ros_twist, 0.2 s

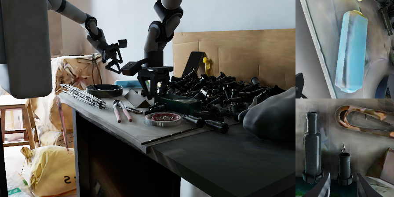R 322 -77 42, 1 -1 -100, -17 99 -1, 28. L 471 383 88, 30 -68 -67, -34 -73 59, 89. Camera -178 -750 210, 57 80 -20, 82 -58 0

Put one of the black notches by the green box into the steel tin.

right_twist: {linear: {x: 0.007, y: 0.001, z: -0.039}, angular: {x: -0.01, y: -0.02, z: 0.17}}
right_gripper: {position: 0.028}
left_twist: {linear: {x: 0.000, y: 0.000, z: 0.000}, angular: {x: 0.00, y: 0.00, z: 0.00}}
left_gripper: {position: 0.089}
